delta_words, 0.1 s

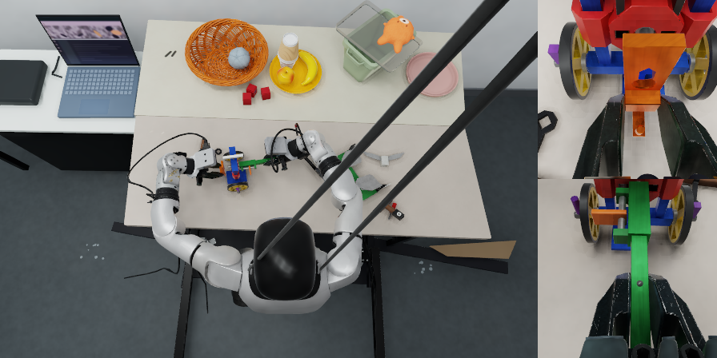R -1 966 372, -75 65 -13, -17 0 99, 11. L -144 986 349, 74 66 11, 16 -2 -99, 22. Camera 1046, 1 95 31, 100 -1 0

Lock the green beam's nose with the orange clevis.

R right 0 tipaway 0 close 11 L right 3 up 5 away 3 tipaway 1 tipright 1 close 22
